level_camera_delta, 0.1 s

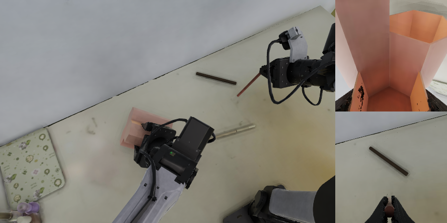R 260 532 362, -45 72 53, 89 29 35, 6. L -67 590 199, -52 63 58, -35 46 -82, 54. Camera 700, 0 91 41, 100 0 0

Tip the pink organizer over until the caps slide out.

R500500500500500500494 L497501495497500503488
